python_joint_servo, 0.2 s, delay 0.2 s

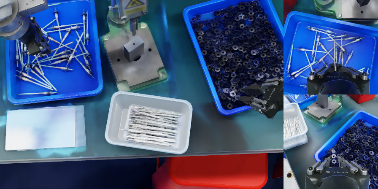R joints -138 -24 57 104 68 -4 -15, 430 -248 57, 34 51 -79, 83 -55 0, 22. L joints 143 62 -55 -74 -80 18 33, 554 218 34, 7 -19 -98, -95 -33 0, 6. Camera 125 -11 1015, 30 0 -95, -1 -100 0
right.servo_j([-2.404, -0.426, 0.999, 1.814, 1.190, -0.078, -0.267])
right.gripper.move(0.022)
left.servo_j([2.492, 1.090, -0.961, -1.285, -1.398, 0.317, 0.583])
left.gripper.move(0.006)

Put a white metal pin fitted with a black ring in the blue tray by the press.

left.servo_j([2.492, 1.092, -0.962, -1.283, -1.397, 0.316, 0.583])
left.gripper.move(0.018)
